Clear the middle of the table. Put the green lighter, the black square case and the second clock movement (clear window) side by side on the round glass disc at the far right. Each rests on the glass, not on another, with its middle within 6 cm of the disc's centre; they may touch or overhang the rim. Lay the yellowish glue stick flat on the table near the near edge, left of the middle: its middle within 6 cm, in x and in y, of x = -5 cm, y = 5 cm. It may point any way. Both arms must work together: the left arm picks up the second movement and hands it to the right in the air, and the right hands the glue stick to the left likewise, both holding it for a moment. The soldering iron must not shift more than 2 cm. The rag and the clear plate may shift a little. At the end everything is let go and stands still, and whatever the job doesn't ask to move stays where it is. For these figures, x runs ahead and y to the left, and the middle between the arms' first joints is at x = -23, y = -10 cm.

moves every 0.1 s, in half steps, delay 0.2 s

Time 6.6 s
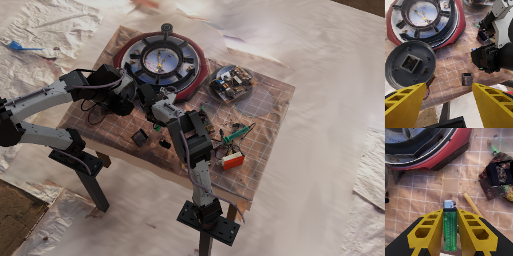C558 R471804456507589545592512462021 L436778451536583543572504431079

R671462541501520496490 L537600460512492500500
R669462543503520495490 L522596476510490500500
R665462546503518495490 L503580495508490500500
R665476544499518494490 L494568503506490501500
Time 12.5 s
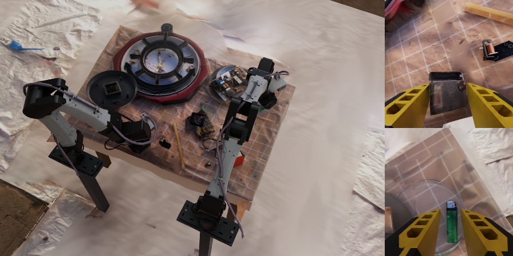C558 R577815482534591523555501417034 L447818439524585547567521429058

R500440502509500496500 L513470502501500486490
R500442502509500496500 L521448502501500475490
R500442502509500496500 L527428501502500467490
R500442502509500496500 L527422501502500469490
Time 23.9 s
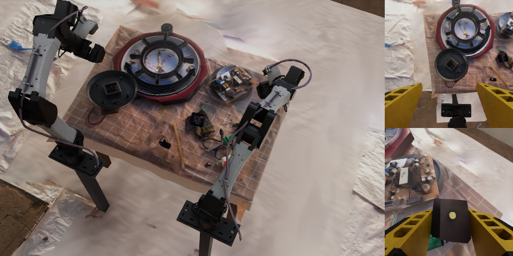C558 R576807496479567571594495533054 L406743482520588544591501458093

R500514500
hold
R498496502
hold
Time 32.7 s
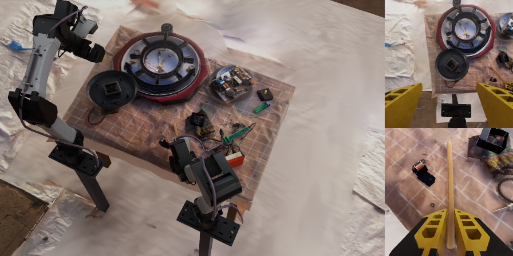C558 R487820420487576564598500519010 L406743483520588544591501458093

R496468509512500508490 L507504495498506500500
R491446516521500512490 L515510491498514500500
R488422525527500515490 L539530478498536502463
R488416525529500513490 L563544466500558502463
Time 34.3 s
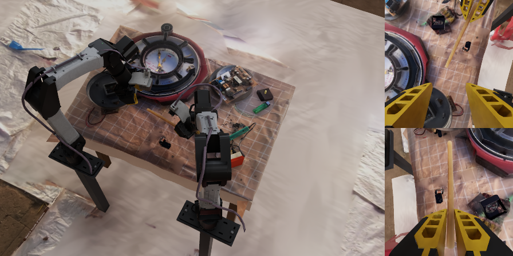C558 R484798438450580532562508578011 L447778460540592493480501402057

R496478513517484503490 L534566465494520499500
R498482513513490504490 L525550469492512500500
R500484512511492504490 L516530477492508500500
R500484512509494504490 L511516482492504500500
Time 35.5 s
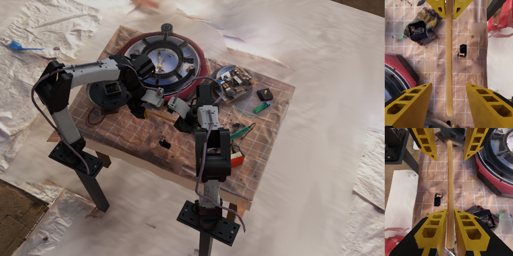C558 R482793441442576529545499589011 L458794453538591483456501410057

hold
hold
hold
L498500502
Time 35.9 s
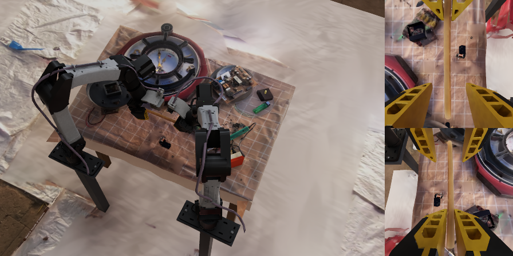C558 R482793441442576530545499589011 L458794452538591482457500410057

L499500504
L499500506
L500500508
L499500506
L499498506
L501496506
L501496504
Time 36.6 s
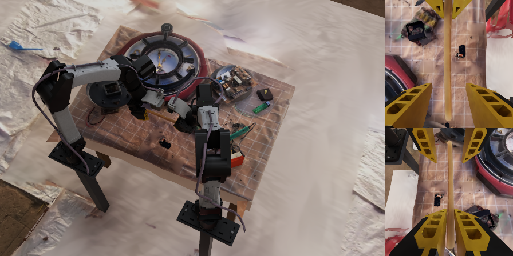C558 R482793441442576530545499589011 L458794452537591481457499410057

L501496504502502498460
L501496504502502498460
L501496504502502498464
L501496506502502500482
L501496506502500500490
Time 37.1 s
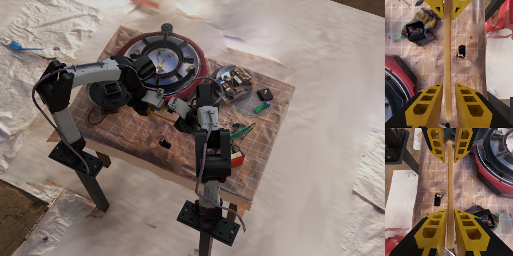C558 R482793441442576530545499589011 L458794452538591481456499410014

L501496506502500500491
L501496506502500500491
L501496504
L501498504
L501498504
L499498504
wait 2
R498502500498500500536
R500502500498500500536
R500502500498500500524
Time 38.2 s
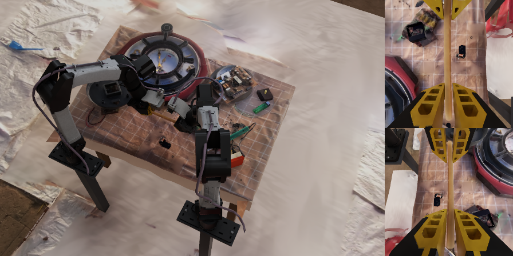C558 R483793441443576530545499589011 L459794452538591481455500410010

hold
L499502496
L499502496
R504496499 L499502496
R506490497 L499502496
R521470492 L499502496
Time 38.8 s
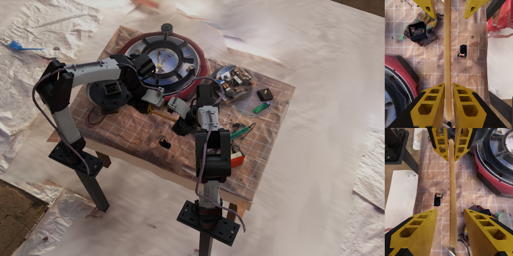C558 R483793440443576530545499589045 L458794453538591482456501410010

R533448490 L499502496
R536434499512500500500 L495504493498498500491
R530428509518500501500 L488506492498496500491
R523456522512518500500 L458516482498482500491
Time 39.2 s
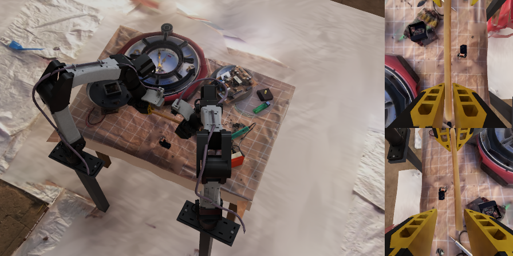C558 R487792436444579526548506587045 L458794453538591482456501410010

R518482533506534499500 L428526473498468500491
R524506550498564498525 L389532464500448500491
R532530549487586498525 L369540464500434500491
R536546550478604500512 L369554462496432501491
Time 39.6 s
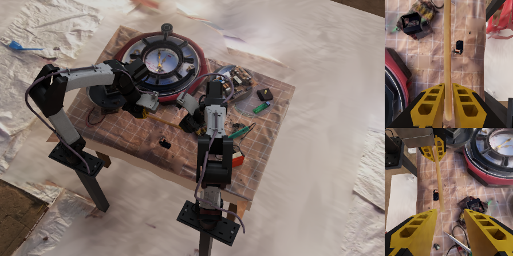C558 R490786440445576535554500584045 L453797450539591483460500408010

R540552551476614501500 L382564467496436501491
R547552556476620501500 L416574477496452503490
R553564555473624499500 L444580486496466503491
R553568555477618498500 L470572493496478503491
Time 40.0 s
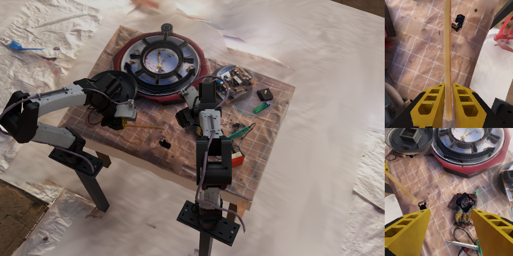C558 R494789451467578554587503549070 L431805443543590499494502400010

R553550563489612494500 L478564494494486503491
R543544557499588494500 L487542496496492503491
R535550546503568493500 L489530494495494505491
R524554530503542493500 L491518496496496503491
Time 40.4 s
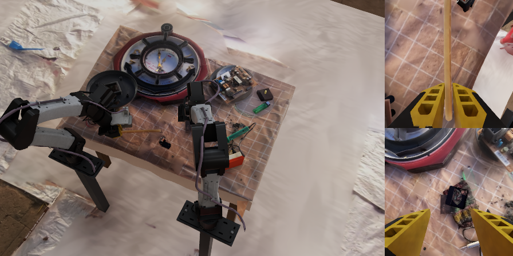C558 R500802457496587550600506497070 L427815442543590504504502400010

R514554522505526493500 L493514495
R509536515505514493500 L491512496
R506530501501508494500 L491512496
R505526495497506493500 L493512495
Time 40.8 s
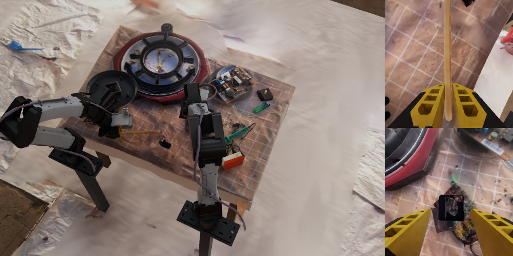C558 R503810462507586551597506476070 L426817442543590503505502400010

R505520495497504493500 L493508497
R504518497499502492500 L496504499
R504516497499502492500
R504516497499502492500
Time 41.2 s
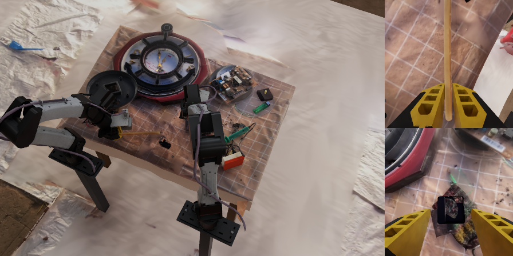C558 R503811462508586551596506474070 L426818442542591503505501400010

R503514495497502494500
R504508497
hold
hold
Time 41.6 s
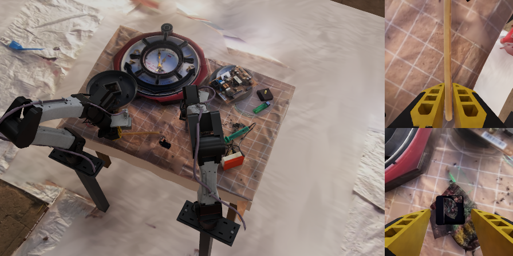C558 R503813462511586550596503474070 L425818442542591503506501400010

hold
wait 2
R498512500498500500500 L500504500
R496522501494500499500 L498510502
R496532499492498500500 L499514506502498502491
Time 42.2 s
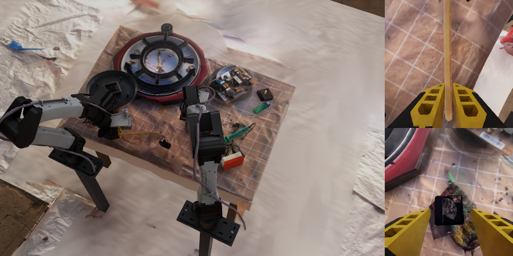C558 R504813462512586550596503473070 L425818442542591503506501400010

R496530503492498500500 L499514506
R497512507 L501508504
R496498511 L500504502
R496498511
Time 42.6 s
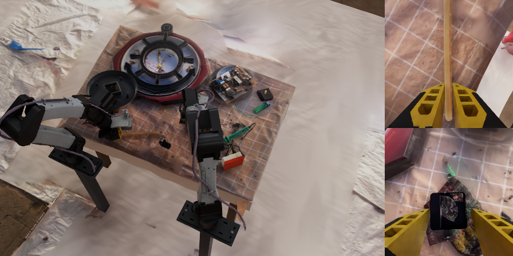C558 R504819461512588546596501473070 L425820442542591504507501400010

R496496511
R496498509 L502500502502502500527
R496496509 L502500502502502500527
R497498507 L500500500502502500519
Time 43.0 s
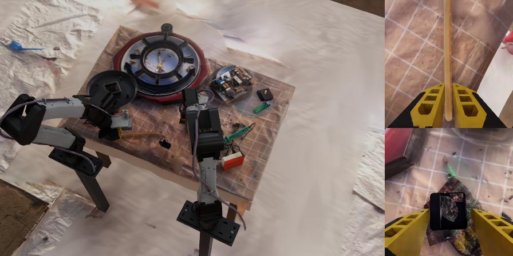C558 R504819461512588546596501473070 L425820443541591504507501400014

R499498504
hold
hold
hold
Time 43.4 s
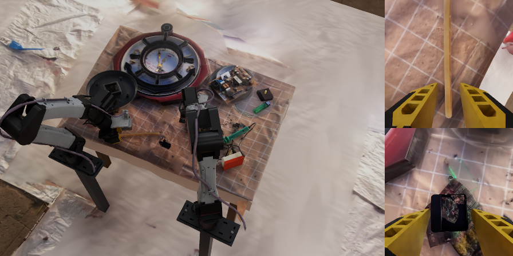C558 R503819462512588546596501473070 L425820443541591504507501400036

hold
hold
hold
hold
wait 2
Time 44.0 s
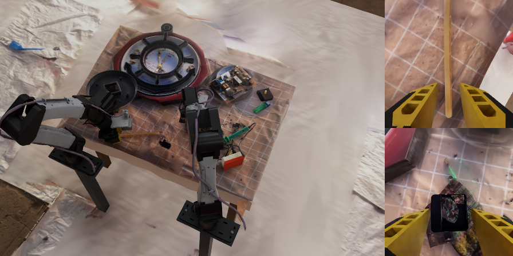C558 R503819462512588546596501473070 L425820443542591504507501400036

R500498500500500500460 L502496502502500500500
R500498500500500500460 L503492504504500497500
R502498500500500498460 L508478513511500492500
R502498500500500498460 L514464518517500484500
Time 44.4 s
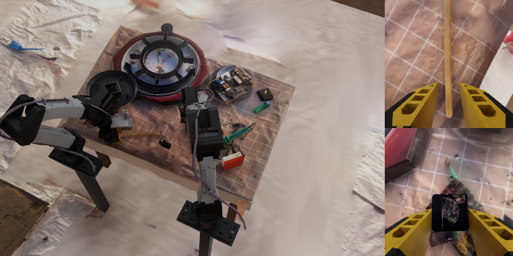C558 R503819462511588546596502474056 L425820443542591505507502400036

R502498502500500498460 L516446519521500484500
L516436517519498484500
L511416524510492490500
L509388539505482493500
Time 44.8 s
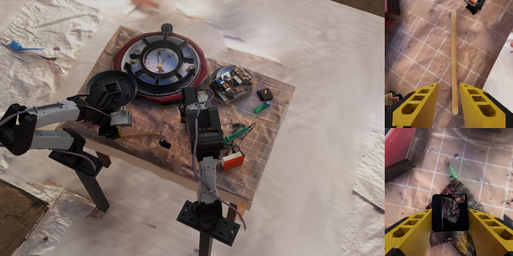C558 R503819462511588545596501474056 L427815446548587513507511401036

R500490502502502500490 L507356570503466493540
R501482504506502499490 L497342592499448494540
R500448510514502501490 L484336609495432495537
R499414516523502504490 L470340611489422496519
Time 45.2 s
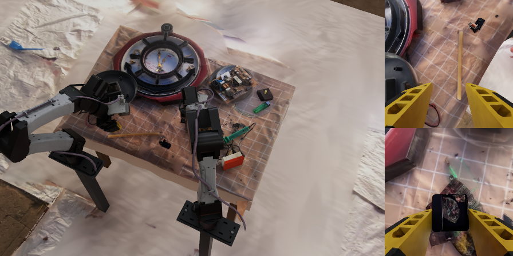C558 R503818462511588545597501474056 L427797451549585520516514402066

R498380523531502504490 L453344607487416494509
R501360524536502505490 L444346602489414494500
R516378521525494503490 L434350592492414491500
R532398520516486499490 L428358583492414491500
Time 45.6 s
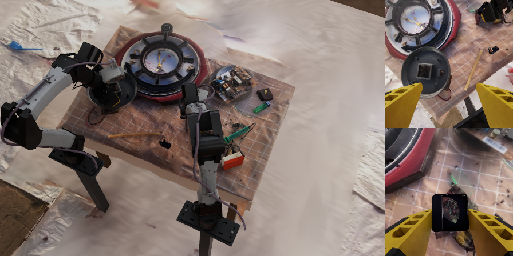C558 R503809464510585552596504474056 L422772467539587531551508414093

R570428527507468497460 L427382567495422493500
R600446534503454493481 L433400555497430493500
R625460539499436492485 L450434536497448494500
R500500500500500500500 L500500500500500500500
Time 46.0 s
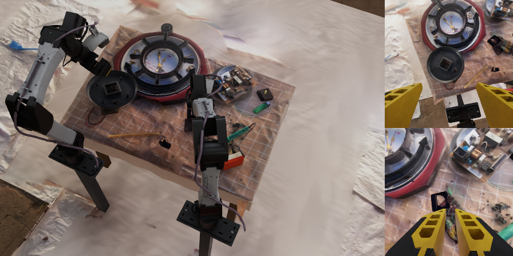C558 R511797467508582556598504480008 L411750478526588540581503441093

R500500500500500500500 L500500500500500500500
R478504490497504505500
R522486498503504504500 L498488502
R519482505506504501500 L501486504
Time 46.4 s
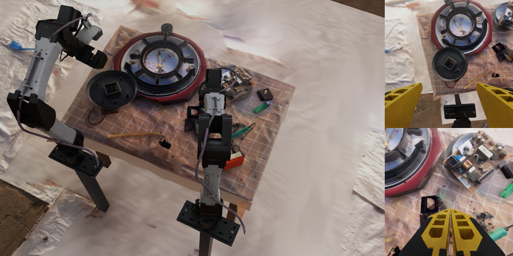C558 R518796469504584554599502490000 L408747481522588542586503449093

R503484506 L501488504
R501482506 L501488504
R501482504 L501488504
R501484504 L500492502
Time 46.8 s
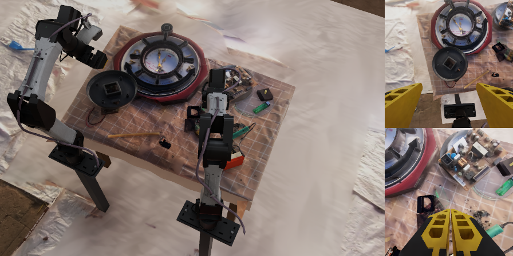C558 R521796468505584554599502488000 L408747480523588542586503449093

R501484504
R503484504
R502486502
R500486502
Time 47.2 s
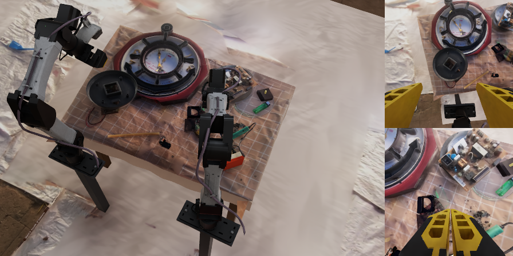C558 R521796468505584554599502488000 L408746481523587543586503449093

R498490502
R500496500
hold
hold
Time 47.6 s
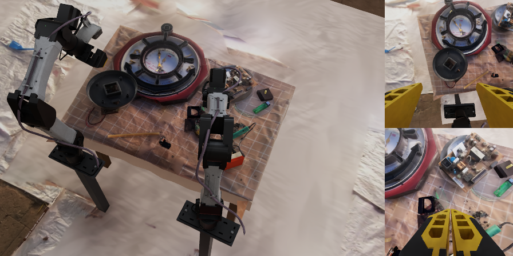C558 R521794469505583556599502487000 L408746481523588543586503449093

R492502501498500500500
R484504501496498501500
R450514505486492501500
R419528503476488501500
R394556510469484500540
R391588506464486501540
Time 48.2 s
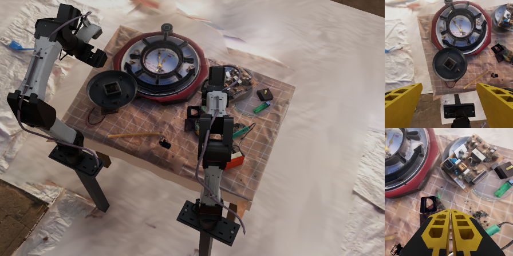C558 R518791469504584555599502490000 L408746481523588543586502449093

R425610500467494498540
R455612496475500499532
R482598493483504497522
R497584493487506496506
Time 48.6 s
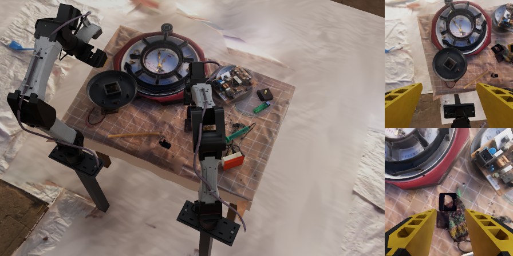C558 R501799471497590543600503501056 L408746481523588543586502449093

R499574482485504497500
R499570474483504495500
R501566473483504495500
R501562473483504495500
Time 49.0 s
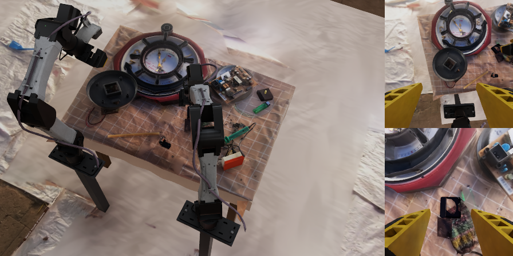C558 R500804474496590544600504501070 L408746481523588543586502449093

R501562473483504495500
R501562473483504495500
R500552478487504496500
R499528486493502497500
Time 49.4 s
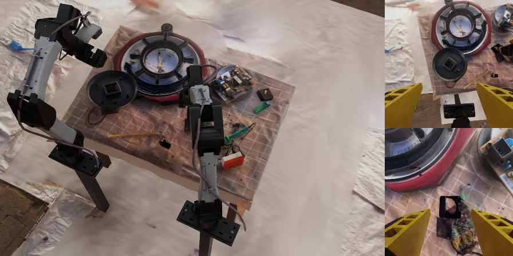C558 R500807473497591542600503500070 L408746481523588543586502449093

R499508496
hold
hold
hold
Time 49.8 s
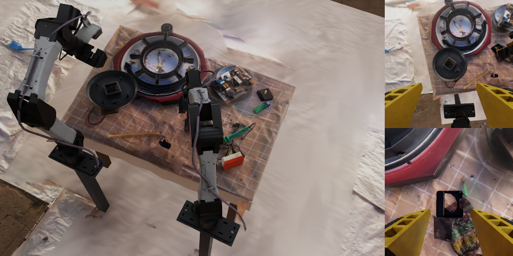C558 R500812470499593538600501499070 L408746481523588543586502449093

hold
R500512498496500501500
R500526498494500499500
R498538498490500500500
R498544498489498498500
R496524503494498499500
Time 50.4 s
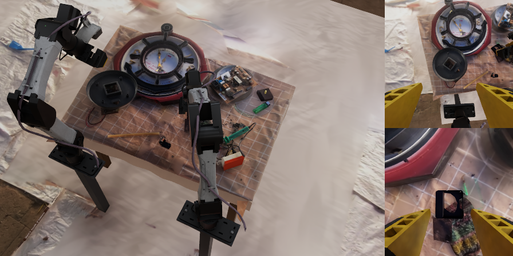C558 R500814470499593536600501499070 L408746481523588543586502449093

R497504507
R498490511
R498488511
R498488511
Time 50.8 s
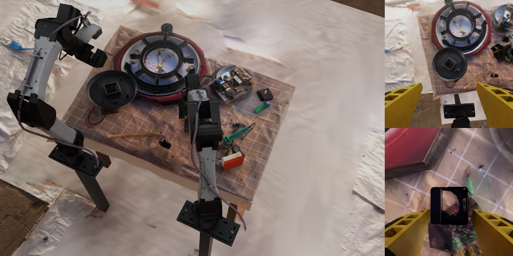C558 R500820468500595531600500499070 L408746481523588543586502449093

R498490511
R498488511
R500492508
R499496504
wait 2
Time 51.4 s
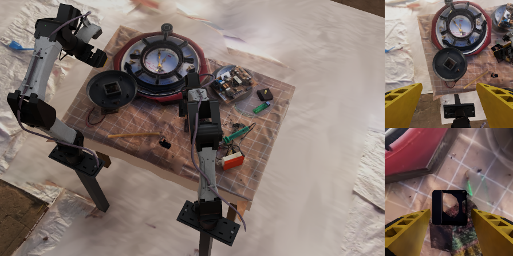C558 R500819470500595533600501499070 L408746481523588543586502449093

hold
hold
R500502500500500500460
R500502500500500500460
R500502500500500500460
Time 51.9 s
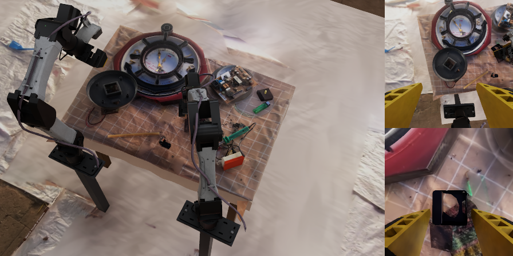C558 R500819470500595533600501499070 L408746481523588543586502449093

R500502500500500500460
R500502500500500500460
hold
hold
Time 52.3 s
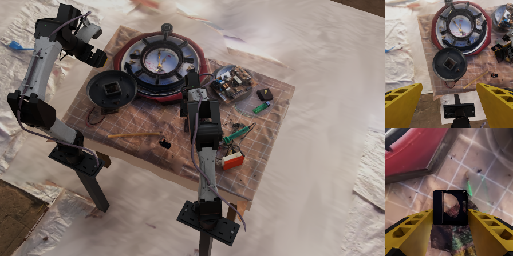C558 R500819470500595532600500499056 L408746481523588543586502449093

hold
R500494502502500500490
R498486502504500501490
R500450508513500502490
R499416514521500502490
R497382519529500503490
R498352523535500504490
R514366518529496503490
R529392513521492502490
R567426512514478499490
